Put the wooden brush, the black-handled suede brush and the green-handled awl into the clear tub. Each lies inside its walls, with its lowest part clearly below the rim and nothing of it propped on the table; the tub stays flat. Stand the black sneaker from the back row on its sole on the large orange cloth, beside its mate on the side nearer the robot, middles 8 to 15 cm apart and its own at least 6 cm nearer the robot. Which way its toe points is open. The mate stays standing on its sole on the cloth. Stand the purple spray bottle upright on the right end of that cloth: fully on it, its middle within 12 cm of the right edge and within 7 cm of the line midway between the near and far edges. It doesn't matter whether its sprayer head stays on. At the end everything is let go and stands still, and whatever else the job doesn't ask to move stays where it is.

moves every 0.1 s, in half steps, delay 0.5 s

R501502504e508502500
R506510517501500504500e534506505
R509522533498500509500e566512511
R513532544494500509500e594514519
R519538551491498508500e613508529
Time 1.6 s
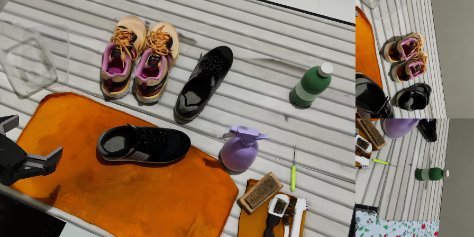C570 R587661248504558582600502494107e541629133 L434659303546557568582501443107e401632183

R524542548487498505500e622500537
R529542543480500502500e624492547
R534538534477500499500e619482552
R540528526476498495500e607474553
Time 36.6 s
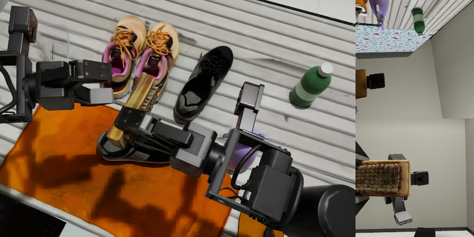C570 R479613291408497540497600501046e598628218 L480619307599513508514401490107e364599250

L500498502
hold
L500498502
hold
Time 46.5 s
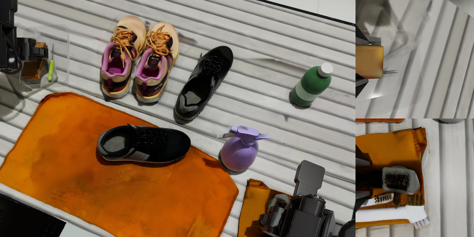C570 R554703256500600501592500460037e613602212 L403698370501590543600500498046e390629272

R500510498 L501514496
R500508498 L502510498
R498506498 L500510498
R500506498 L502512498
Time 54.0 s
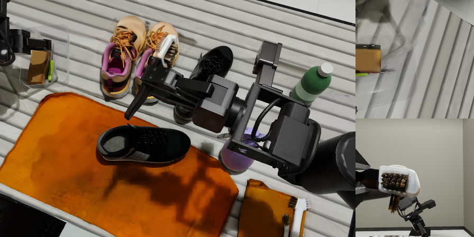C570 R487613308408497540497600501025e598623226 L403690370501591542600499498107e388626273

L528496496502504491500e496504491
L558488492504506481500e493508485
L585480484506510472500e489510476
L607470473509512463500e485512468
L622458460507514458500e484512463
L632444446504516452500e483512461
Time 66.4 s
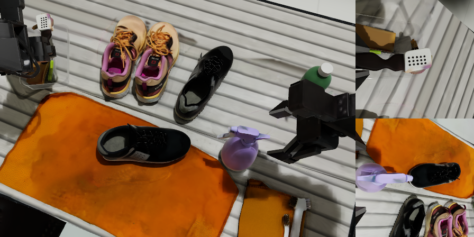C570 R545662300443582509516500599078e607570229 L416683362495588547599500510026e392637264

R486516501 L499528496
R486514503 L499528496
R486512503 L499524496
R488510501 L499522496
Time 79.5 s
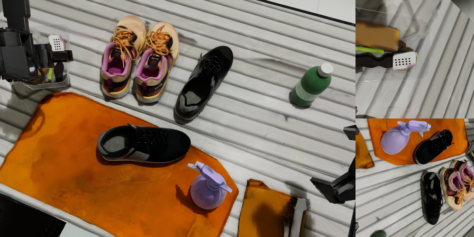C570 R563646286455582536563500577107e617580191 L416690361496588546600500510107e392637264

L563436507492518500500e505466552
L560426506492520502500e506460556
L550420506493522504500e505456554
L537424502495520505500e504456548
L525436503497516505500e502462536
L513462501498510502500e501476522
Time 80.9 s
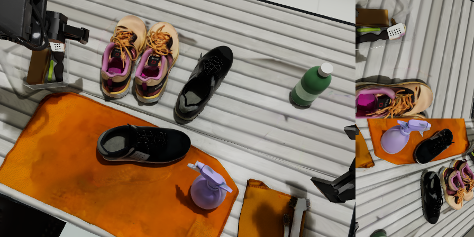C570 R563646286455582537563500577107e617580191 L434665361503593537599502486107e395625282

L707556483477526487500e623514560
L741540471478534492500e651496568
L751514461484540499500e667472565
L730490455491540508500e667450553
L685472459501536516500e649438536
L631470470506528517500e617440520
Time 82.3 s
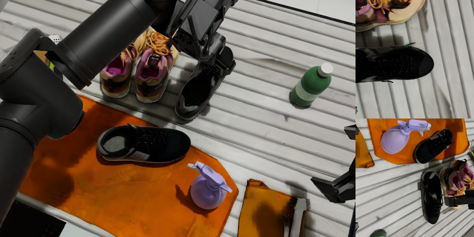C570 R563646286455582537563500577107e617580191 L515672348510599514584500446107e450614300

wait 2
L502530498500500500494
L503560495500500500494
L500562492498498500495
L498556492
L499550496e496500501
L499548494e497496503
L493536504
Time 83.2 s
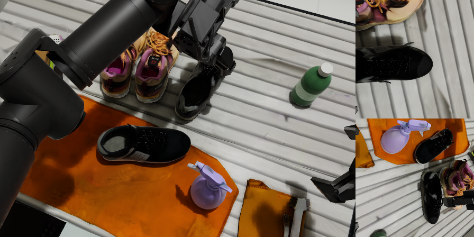C570 R563646286455582537563500577107e617580191 L516676349510598515584500446104e451614300

L495528503
L498520500
L500518498
L500518498
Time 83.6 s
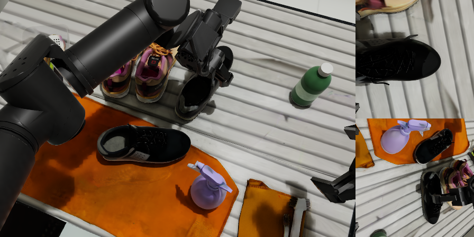C570 R563646286455582537563500577107e617580191 L517688347510599514584498446101e451617299

L499516496
L499514496
L500514498
L500514498
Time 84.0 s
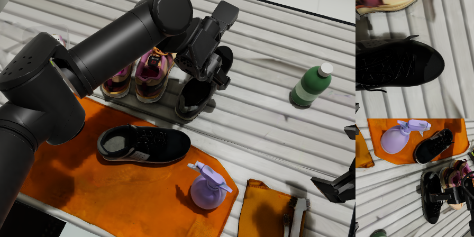C570 R563646286455582537563500577107e617580191 L516692348510598514584499446101e451616299

L500512498
L500508498
L500506498e497494503
L500504498e497494503
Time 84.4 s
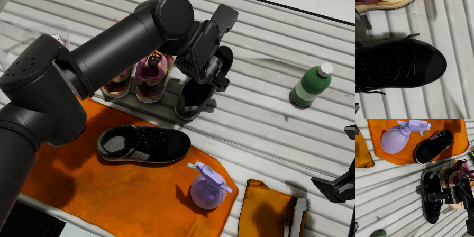C570 R563646286455582537563500577107e617580191 L516695348510599514584499446101e452617298

L495500503
hold
hold
hold
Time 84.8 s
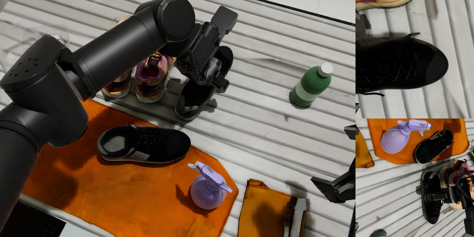C570 R563646286455582537563500577107e617580191 L516696347510599514584499446101e452617298

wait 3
L500500498500500500460
L500500498500500500460
L500502500500500500460
L497502503500500502460
L497502503500500502460
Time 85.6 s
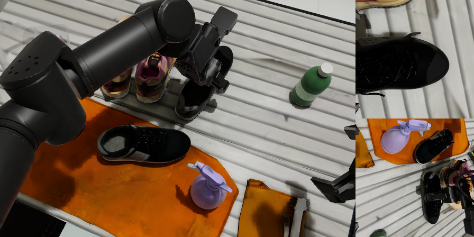C570 R563646286455582537563500577107e617580191 L516696348510599514584499446101e452616298

L497500503502500502460
L497486503
L498472502
L504442501
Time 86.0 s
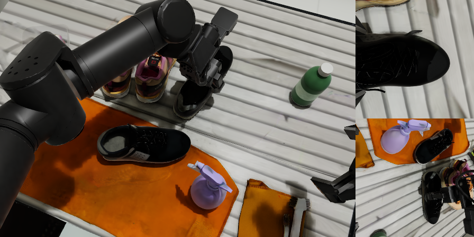C570 R563646286455582537563500577107e617580191 L516696347510599514584499446073e452617298

L510418500
L509440504501500496460
L509474504501500496460
L504492501500500498460
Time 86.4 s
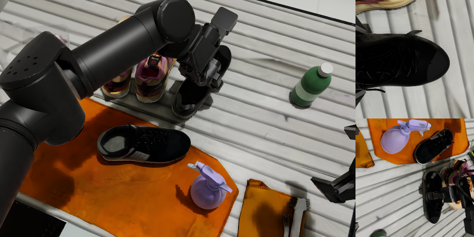C570 R563646286455582537563500577107e617580191 L515695347508599515584501446073e451616299

L506492501
L506492501
L508492500500502498460
L504494501500500498460
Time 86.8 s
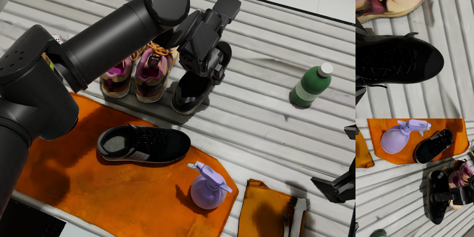C570 R563646286455582537563500577107e617580191 L515685347508599514585501447069e449615300

L502496502500500500460
L500498500500500500460
hold
hold
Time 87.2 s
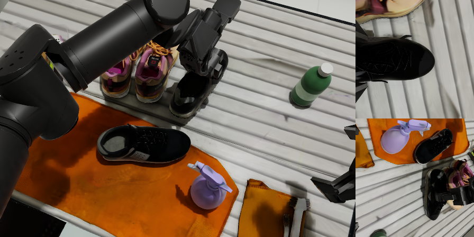C570 R563646286455582537563500577107e617580191 L515685347509599514584500446059e449614300

hold
hold
hold
L500514500
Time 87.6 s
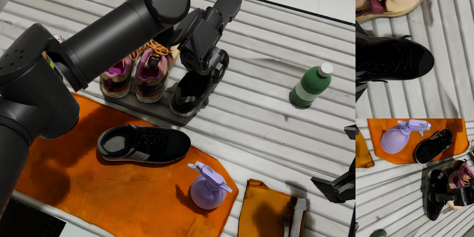C570 R563646286455582537563500577107e617580191 L516684348509599514584500446059e450614300

L500526500
L498532498
L495532497
L493524497500500502528
L494514499500500502528
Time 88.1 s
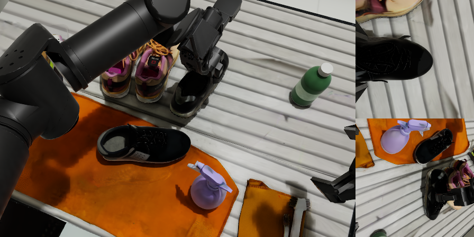C570 R563646286455582537563500577107e617580191 L516684348509599514584500446059e450614300

L496508499500500502524
L498506498500500502508
L498506498
L498506498
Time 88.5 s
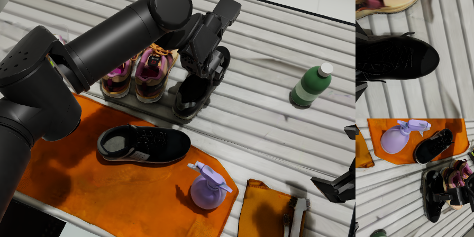C570 R563646286455582537563500577107e617580191 L517688348510598514584499446059e450615300

L498504498
hold
L500518500500500500515
L500530502500500500515
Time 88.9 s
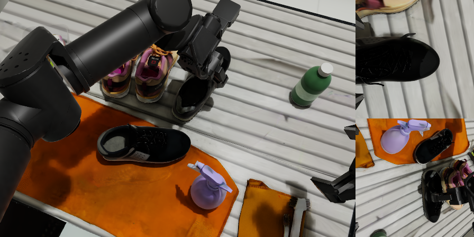C570 R563646286455582537563500577107e617580191 L516689348510598515584500446085e450615299

L500532500498500500511
L500522500
L500516502
L500512502
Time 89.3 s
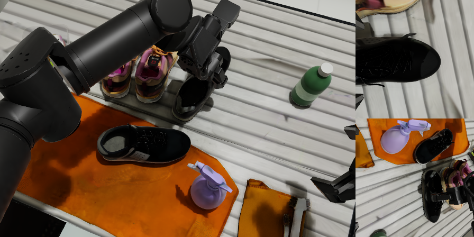C570 R563646286455582537563500577107e617580191 L516690348509598515584500446087e450615299

L500510502
L500510502
L500510502
L500508502
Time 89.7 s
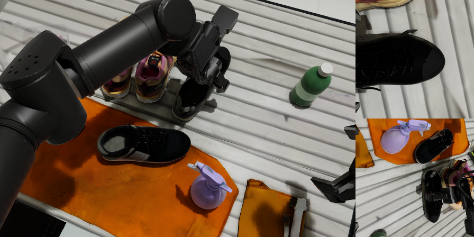C570 R563646286455582537563500577107e617580191 L516696348509599514584500446100e452616298

L500508502
L500506502e499492504
Le497492505
L495498505
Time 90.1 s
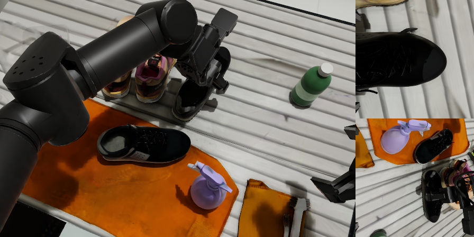C570 R563646286455582537563500577107e617580191 L516698348509599514584500446100e454616298

L498496502
hold
hold
hold
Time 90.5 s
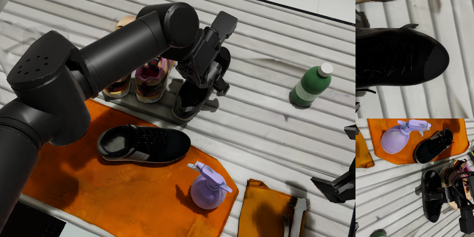C570 R563646286455582537563500577107e617580191 L517700348510599513584499446100e454616298

hold
L500498502500500500460
L500498502500500500460
L500500500500500500460
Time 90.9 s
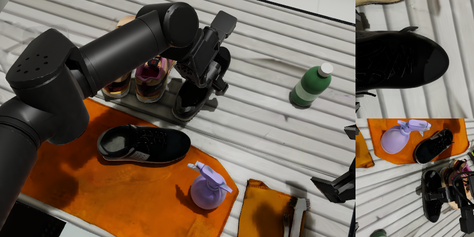C570 R563646286455582537563500577107e617580191 L516700348509599514584500446100e454615298

L502504498500500500460
L502504498500500500460
L502504498500500500460
L502504498
L502504498
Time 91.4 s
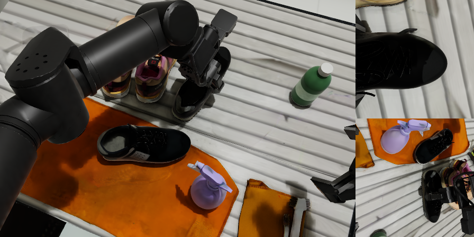C570 R563646286455582537563500577107e617580191 L516699349509599514584500446078e454615299

L502496498
L502490498
L503476497
L502464500
L503448503
L503438503
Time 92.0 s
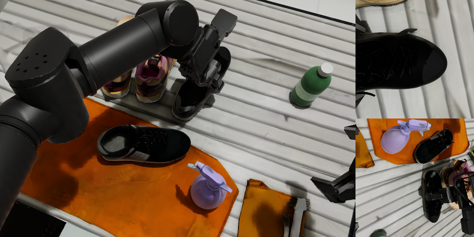C570 R563646286455582537563500577107e617580191 L516699349509599515584501446077e454615299

L505456505
L505482505
L500496502
L500496502
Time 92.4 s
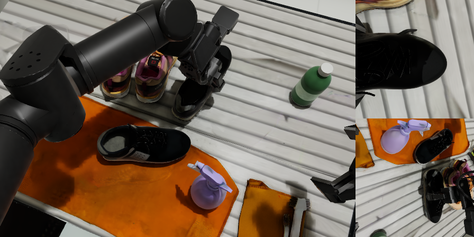C570 R563646286455582537563500577107e617580191 L516694348508599514584500446077e452614299

L500496502
L502496502
L502496502
hold
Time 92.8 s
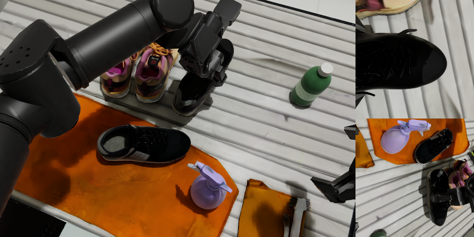C570 R563646286455582537563500577107e617580191 L516688348509599514584500446077e451613300

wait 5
L500496500e494500501
L501484504502502498490e489496504
L501468506505508495490e479488508
L501452506507514494490e468482513
L500438502509518494490e464474514
L499428496509520492490e454468516
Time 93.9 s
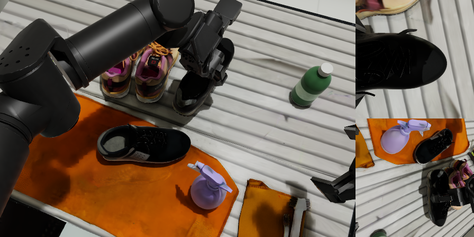C570 R563646286455582537563500577107e617580191 L517687348509599514584500446077e450612300

L493422487510524492490e446462516
L487418476511526494490e442458514
L478420464509528496490e439456511
L469424451508532498490e434454506
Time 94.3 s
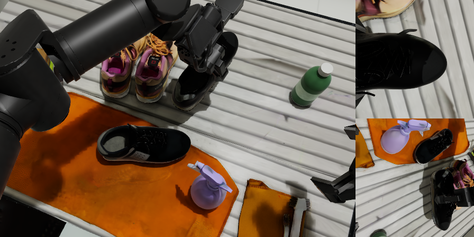C570 R563646286455582537563500577107e617580191 L517680349513598517580499440077e446610302

L460430437508534500490e431452502
L451436424506534501490e425452495
L443446412505534503490e424452489
L433456406503532505490e425454485
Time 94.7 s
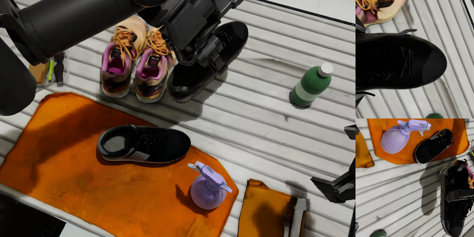C570 R563646286455582537563500577106e617580191 L515663345522595520569499427077e435602305

L427466397500532508490e426458479
L420476394498532509490e430462476
L418484393498530509490e431468472
L418490393498526509490e436474469
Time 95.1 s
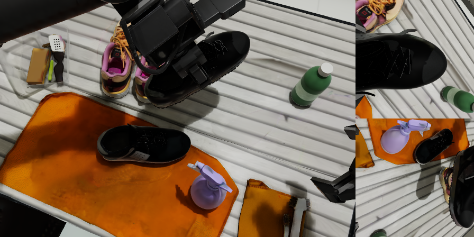C570 R563646286455582537563500577106e617580191 L507649331527595518549503413077e421592305

L421494396496526509490e442478467
L424498404496524509490e449482470
L432500412496520509490e455486471
L441504425495516507490e464490473
